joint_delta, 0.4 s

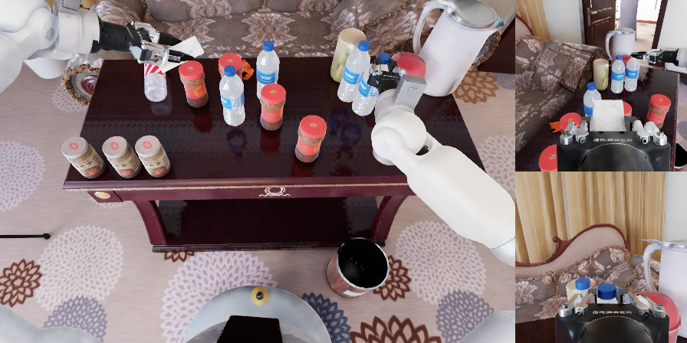R joints 7 35 -40 99 88 -8 47, 743 -286 205, 98 -9 -17, -10 -99 -7, 30. L joints 102 47 -57 -75 -104 9 53, 634 187 297, 42 -75 -51, -87 -49 0, 50. Camera 74 -1 764, 49 3 -87, 5 -100 0

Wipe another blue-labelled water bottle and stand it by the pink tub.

R494502495494495505511470 L501501498512498503509457
